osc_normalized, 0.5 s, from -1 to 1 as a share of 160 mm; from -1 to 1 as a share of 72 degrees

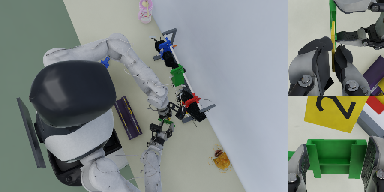R 398 -142 96, 76 63 -14, 62 -66 42, 60. L 394 -110 161, 13 -37 -92, -76 -63 15, 2. Camera 193 -221 1330, 11 23 -97, 92 -40 1

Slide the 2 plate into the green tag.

[0.000, 0.000, 0.000, 0.000, 0.000, 0.000, 0.68, 0.018, -0.024, -0.036, -0.007, 0.005, 0.005, 1.00]
